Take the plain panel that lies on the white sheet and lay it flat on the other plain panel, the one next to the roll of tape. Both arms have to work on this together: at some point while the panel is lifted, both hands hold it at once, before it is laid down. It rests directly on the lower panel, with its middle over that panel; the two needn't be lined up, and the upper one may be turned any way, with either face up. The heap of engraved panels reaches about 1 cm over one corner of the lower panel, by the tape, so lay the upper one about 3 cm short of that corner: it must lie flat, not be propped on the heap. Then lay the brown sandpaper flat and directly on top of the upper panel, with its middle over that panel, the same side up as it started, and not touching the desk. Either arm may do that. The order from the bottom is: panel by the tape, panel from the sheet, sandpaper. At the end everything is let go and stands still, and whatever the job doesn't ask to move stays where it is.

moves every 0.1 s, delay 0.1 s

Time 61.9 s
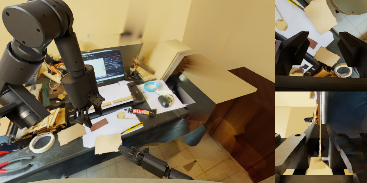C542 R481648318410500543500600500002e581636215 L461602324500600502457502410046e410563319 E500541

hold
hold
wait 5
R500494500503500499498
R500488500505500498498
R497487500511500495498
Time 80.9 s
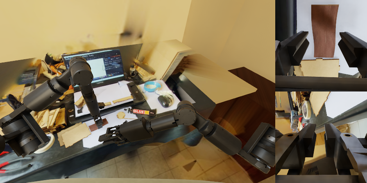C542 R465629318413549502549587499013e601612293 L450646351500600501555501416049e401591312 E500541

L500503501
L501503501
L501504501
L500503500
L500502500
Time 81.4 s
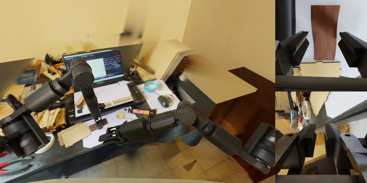C542 R465629318413549502549587499013e601612293 L450648351500600501555501416049e401592312 E500541

L500503500
L500504500
L500503500
L500503500
L500502500
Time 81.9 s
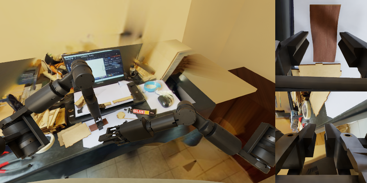C542 R465629318413549502549587499013e601612293 L450649351500600501555501416049e401593311 E500541

L500502500
L500504500
L500504500
L500500500
hold
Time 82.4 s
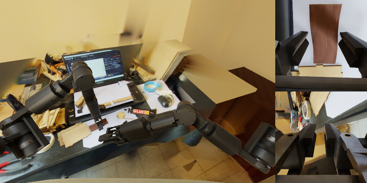C542 R465629318413549502549587499013e601612293 L450650351500600501554501416050e401593311 E500541

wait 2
L500499500
L500498500
L500499500500500500484
L500499500500500500484
L501500500500500500490
L499500500500500500494
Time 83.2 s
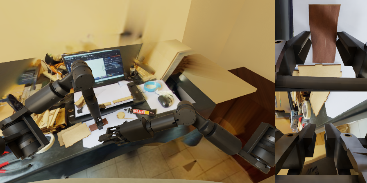C542 R465629318413549502549587499013e601612293 L450650351500600501555501416040e401593311 E500541

L500500500500500500494
L500500500500500500494
L500500500500500500504
hold
L500495500
L500490500
L500480500
L500472500
L500482500
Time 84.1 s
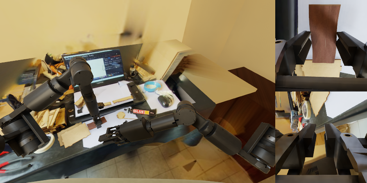C542 R465629318413549502549587499013e601612293 L449643351499600501555501417040e401591312 E500541

L500496500
hold
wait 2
L495499497
L490500494
L488500494
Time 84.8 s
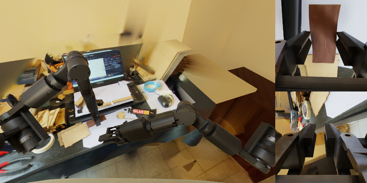C542 R465629318413549502549587499013e601612293 L448641351500600502555502416040e400589313 E500541

L488500493
L488500493
L488501493
L488500493
L487500493
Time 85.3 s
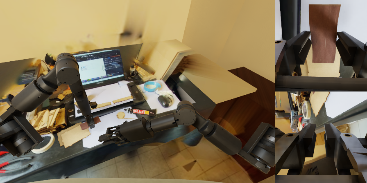C542 R465629318413549502549587499013e601612293 L441641347500600502555502416040e394592311 E500541

L488501493
L488501493
L488500493
L488500493
L488500494
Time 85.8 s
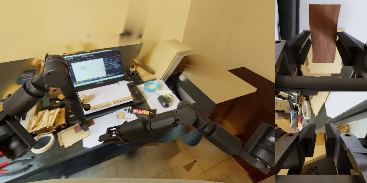C542 R465629318413549502549587499013e601612293 L435641343500600502555502416040e389595309 E500541

L489500494
L493501496
L494503497
L493505496
L493505496
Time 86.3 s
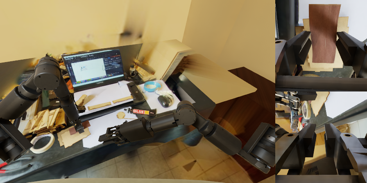C542 R465629318413549502549587499013e601612293 L430642341500600502555501416040e385597307 E500541

L494504497
L495504497
L496504497
L496503498
L496503498
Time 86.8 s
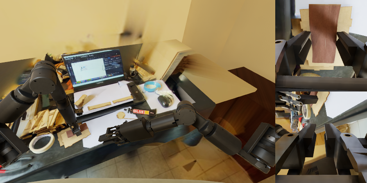C542 R465629318413549502549587499013e601612293 L427644339500600501555501416040e382599305 E500541

L496503498
L497502498
L497502498
L497502499
L498502499
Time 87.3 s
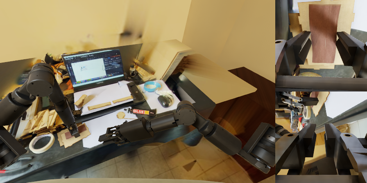C542 R465629318413549502549587499013e601612293 L426645338500600501555501416040e381600304 E500541

L498502499
L499503499
L500503500
L500503500e495498500
L500503500e495498500
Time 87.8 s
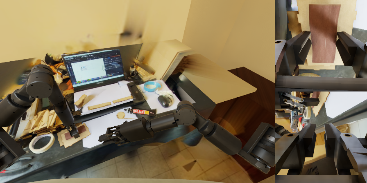C542 R465629318413549502549587499013e601612293 L425647338500600501555501416040e380601304 E500541

L500503500
L500503500
L500503500
L500502500
hold
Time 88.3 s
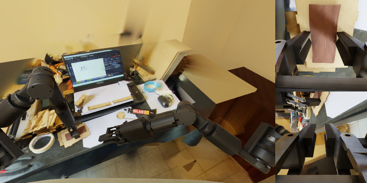C542 R465629318413549502549587499013e601612293 L425648338500600501555501416040e379601303 E500541

hold
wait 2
L500500500500500500516
L500500500500500500516
L500500500500500500512
hold
